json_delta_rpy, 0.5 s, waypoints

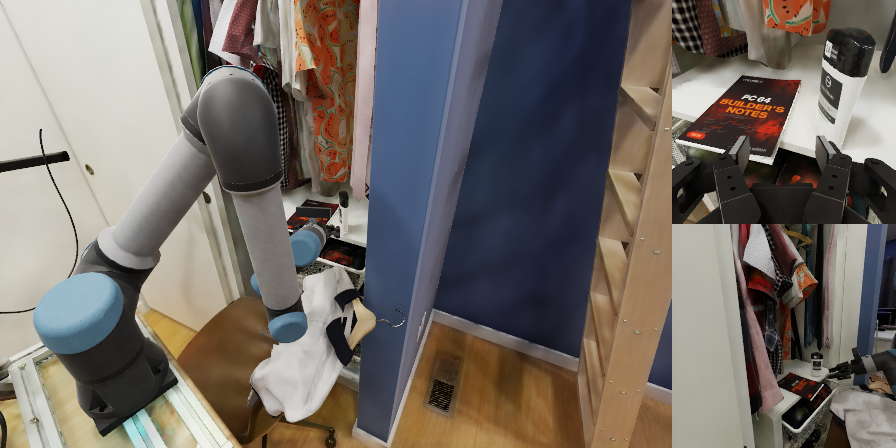R 591 57 66, 72 55 -41, 61 -80 -1, 59. Camera 24 -549 636, 60 57 -56, 68 -73 -1

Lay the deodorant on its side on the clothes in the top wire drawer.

{"arm": {"position": {"x": 17.4, "y": -35.9, "z": 7.3}, "rotation": {"roll": 0.5, "pitch": -1.1, "yaw": 3.1}}}
